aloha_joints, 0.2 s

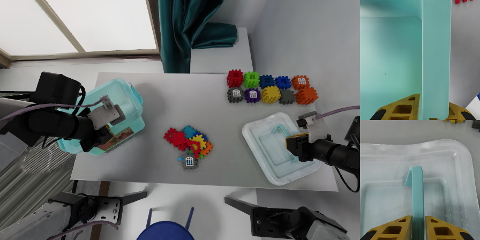R joints -21 66 31 -31 -24 -35, 251 -334 78, 50 24 -83, 35 -93 -6, 11. L joints -7 70 53 -61 14 43, 225 244 136, 17 -26 -95, -78 -62 3, 3. Camera 95 5 613, 36 5 -93, 6 -100 -3
[-0.126, 1.225, 0.925, -1.065, 0.246, 0.749, 0.03, -0.370, 1.156, 0.543, -0.536, -0.411, -0.619, 0.12]

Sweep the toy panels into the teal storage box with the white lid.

[-0.151, 1.179, 1.003, -1.090, 0.227, 0.710, 0.00, -0.363, 1.111, 0.630, -0.585, -0.407, -0.614, 0.00]
